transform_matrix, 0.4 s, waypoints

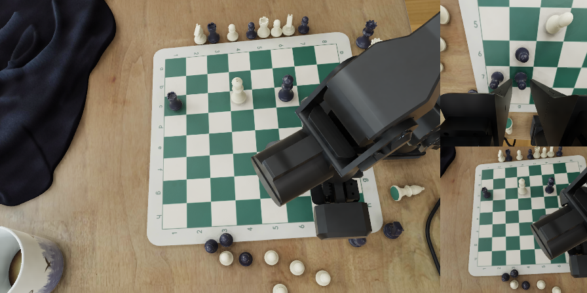R 120 64 34, 0 0 -100, 2 -100 0, 25. Camera 221 204 563, 9 -35 -93, -99 1 -10
matrix: 1.000 0.025 -0.001 0.120 0.025 -1.000 0.004 0.064 -0.001 -0.004 -1.000 0.034; gripper: 0.025

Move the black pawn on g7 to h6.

matrix: 1.000 0.023 -0.001 0.120 0.023 -1.000 0.004 0.064 -0.001 -0.004 -1.000 0.034; gripper: 0.000
